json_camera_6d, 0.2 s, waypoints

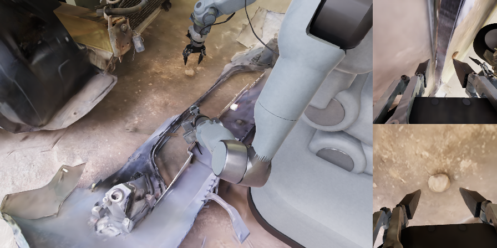R 29 -311 1409, -17 58 79, 94 -15 31, 73. L 37 -62 1249, -16 -34 93, -49 -79 -37, 43. Camera 954, 0 -64 -76
{"right": {"position": [0.029, -0.311, 1.409], "rotation": [-0.300, -0.799, 0.521, 0.939, -0.150, 0.311], "gripper": 0.073}, "left": {"position": [0.037, -0.062, 1.249], "rotation": [-0.856, 0.515, 0.045, -0.493, -0.788, -0.369], "gripper": 0.043}}

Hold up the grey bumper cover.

{"right": {"position": [0.032, -0.309, 1.408], "rotation": [-0.346, -0.803, 0.485, 0.922, -0.194, 0.335], "gripper": 0.044}, "left": {"position": [0.038, -0.063, 1.236], "rotation": [-0.870, 0.493, 0.026, -0.469, -0.809, -0.353], "gripper": 0.048}}
